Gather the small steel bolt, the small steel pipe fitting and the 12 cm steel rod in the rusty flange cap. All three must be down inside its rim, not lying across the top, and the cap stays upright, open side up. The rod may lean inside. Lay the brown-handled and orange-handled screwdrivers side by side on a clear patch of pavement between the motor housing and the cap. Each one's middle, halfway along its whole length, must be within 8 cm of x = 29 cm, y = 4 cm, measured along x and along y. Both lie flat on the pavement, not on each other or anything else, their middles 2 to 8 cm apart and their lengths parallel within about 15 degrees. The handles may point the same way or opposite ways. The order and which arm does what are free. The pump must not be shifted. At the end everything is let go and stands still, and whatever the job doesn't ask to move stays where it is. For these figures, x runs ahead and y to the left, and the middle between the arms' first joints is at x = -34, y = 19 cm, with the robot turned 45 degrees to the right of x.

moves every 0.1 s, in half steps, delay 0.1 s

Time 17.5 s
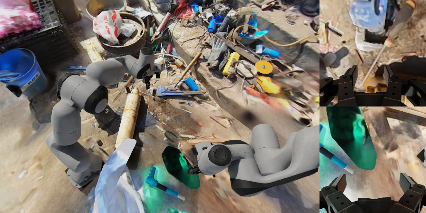C563 R553740285501600502597498526085e670658298 L483786436494600501501501400043e426667349

L551510461502532501500
L552512463502530501500
L548514466502528501500
L545514467502524501500
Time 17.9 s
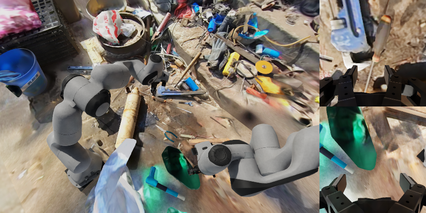C563 R553740285501600502597498526085e670658298 L494788427493600504477502403043e429668347

L531508479502516501500
L523508485502512501500
L522508487500512500500
L524510484500512500500
